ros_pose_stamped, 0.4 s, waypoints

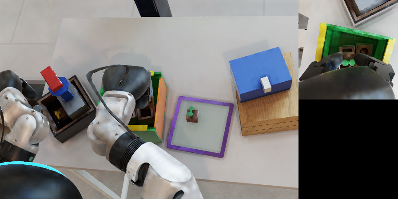R 343 79 74, -9 26 -96, 97 22 -4, 21, tips -20 75 128, -21 101 123, -51 43 53. L 326 261 106, 15 -22 -96, 78 62 -2, 26, tips 20 64 126, 15 91 124, 47 33 51. Camera 1 -199 854, 40 25 -88, 12 -97 -23
right_pose: {position: {x: 0.3427, y: 0.0793, z: 0.0737}, orientation: {x: -0.621, y: -0.772, z: -0.072, w: 0.118}}
right_gripper: {position: 0.0207}
right_thumb: {thumb_x: -0.0198, thumb_y: 0.0748, thumb_z: 0.1277}
right_index: {index_x: -0.0207, index_y: 0.1011, index_z: 0.1227}
right_middle: {middle_x: -0.0507, middle_y: 0.0426, middle_z: 0.0533}
left_pose: {position: {x: 0.3255, y: 0.2608, z: 0.1059}, orientation: {x: 0.430, y: 0.893, z: -0.067, w: 0.114}}
left_gripper: {position: 0.0256}
left_thumb: {thumb_x: 0.0197, thumb_y: 0.0641, thumb_z: 0.1261}
left_index: {index_x: 0.0151, index_y: 0.0911, index_z: 0.1239}
left_middle: {middle_x: 0.0471, middle_y: 0.0332, middle_z: 0.0507}

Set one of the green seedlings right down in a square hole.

right_pose: {position: {x: 0.3396, y: 0.0808, z: 0.0680}, orientation: {x: -0.614, y: -0.776, z: -0.069, w: 0.124}}
right_gripper: {position: 0.0166}
right_thumb: {thumb_x: -0.0199, thumb_y: 0.0745, thumb_z: 0.1278}
right_index: {index_x: -0.0207, index_y: 0.1013, index_z: 0.1228}
left_pose: {position: {x: 0.3254, y: 0.2609, z: 0.1059}, orientation: {x: 0.430, y: 0.893, z: -0.066, w: 0.114}}
left_gripper: {position: 0.0316}
left_index: {index_x: 0.0153, index_y: 0.0916, index_z: 0.1240}
